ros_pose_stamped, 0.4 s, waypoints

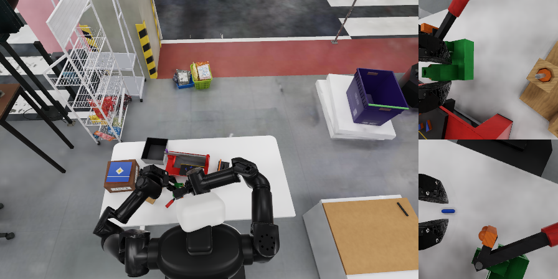R 355 35 46, -1 4 -100, 91 41 0, 24. L 416 155 111, 3 -43 -90, 100 5 0, 26. Camera -113 -26 1424, 55 -2 -84, -4 -100 0
right_pose: {position: {x: 0.3553, y: 0.0351, z: 0.0463}, orientation: {x: -0.543, y: -0.840, z: -0.012, w: 0.016}}
right_gripper: {position: 0.0245}
left_pose: {position: {x: 0.4156, y: 0.1547, z: 0.1106}, orientation: {x: 0.671, y: 0.707, z: -0.152, w: 0.163}}
left_gripper: {position: 0.0259}

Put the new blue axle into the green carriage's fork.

right_pose: {position: {x: 0.3544, y: 0.0341, z: 0.0160}, orientation: {x: -0.544, y: -0.839, z: -0.011, w: 0.016}}
right_gripper: {position: 0.0237}
left_pose: {position: {x: 0.4157, y: 0.1547, z: 0.1107}, orientation: {x: 0.671, y: 0.707, z: -0.151, w: 0.163}}
left_gripper: {position: 0.0154}
